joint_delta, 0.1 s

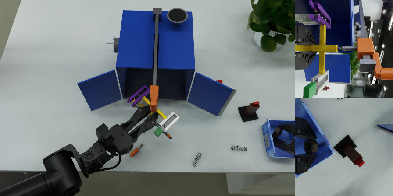R joints 47 -68 -27 -113 -17 18 24, 452 -446 43, 66 18 -73, 68 -54 49, 33. L joints -38 51 -76 -104 47 -17 11, 492 -2 136, 70 -71 -7, -71 -70 -1, 14. Camera 159 4 871, 46 2 -89, 1 -100 -1

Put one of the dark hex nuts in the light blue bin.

R493496517510497494493467 L500500500500500500500486
